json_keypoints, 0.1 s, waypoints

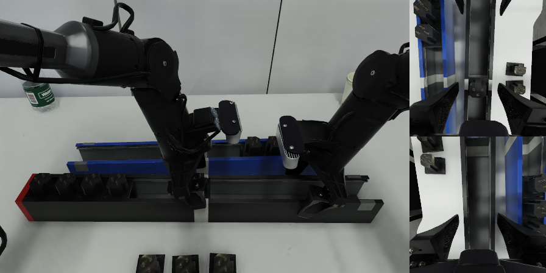R 312 -169 57, 0 29 -96, 100 -3 0, 81. L 317 3 76, -1 -28 -96, -100 2 1, 81. Camera 8 -5 435, 76 -1 -65, -1 -100 0
{"right": {"points": [311.3, -203.9, 171.8, 261.2, -168.1, 57.2, 362.2, -170.7, 56.7]}, "left": {"points": [317.9, 37.0, 190.8, 265.9, 4.2, 75.9, 367.3, 2.5, 75.3]}}

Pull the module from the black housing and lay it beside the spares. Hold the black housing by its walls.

{"right": {"points": [314.3, -178.3, 201.5, 263.0, -143.1, 87.0, 364.6, -145.4, 85.8]}, "left": {"points": [318.2, 102.0, 195.4, 264.9, 70.5, 80.7, 366.5, 68.6, 79.1]}}
